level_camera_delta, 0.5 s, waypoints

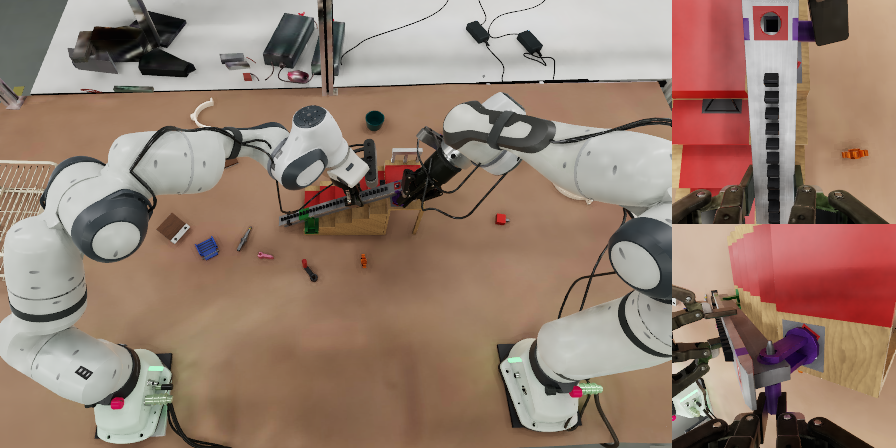R 167 987 554, -58 77 -26, 80 60 -2, 12. L 53 1035 591, 33 94 -3, 1 -3 -100, 33. Camera 1206, -1 90 44, 100 1 0

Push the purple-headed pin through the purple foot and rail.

R500500503500501500513 L500501500500500500518
